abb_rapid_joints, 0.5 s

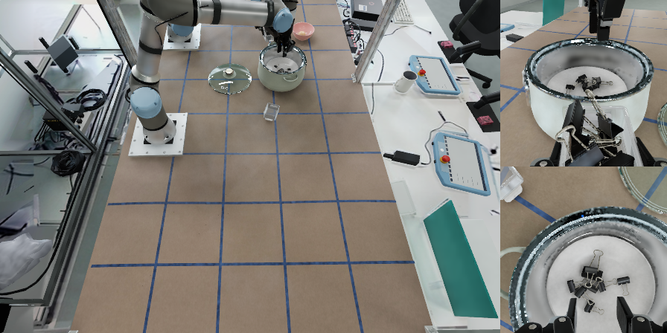R joints 110 -64 78 -105 -91 167, 584 -18 183, 0 0 -100, -55 83 0, 40. L joints -67 -102 -127 -51 28 102, 532 195 148, 27 -85 -46, -95 -30 0, 64. Camera 429 -1113 1015, 0 48 -88, 100 0 0
T_ROB_R: MoveAbsJ [110.2,-63.9,78.1,-104.9,-90.8,167.1], vmax, fine, tool0;
T_ROB_R: g_MoveTo 40.1;
T_ROB_L: MoveAbsJ [-67.0,-101.9,-127.4,-50.9,28.1,101.8], vmax, fine, tool0;
T_ROB_L: g_MoveTo 64.3;

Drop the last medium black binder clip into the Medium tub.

T_ROB_R: MoveAbsJ [109.9,-63.2,83.0,-110.3,-90.6,173.5], vmax, fine, tool0;
T_ROB_R: g_MoveTo 33.2;
T_ROB_L: g_MoveTo 24.3;
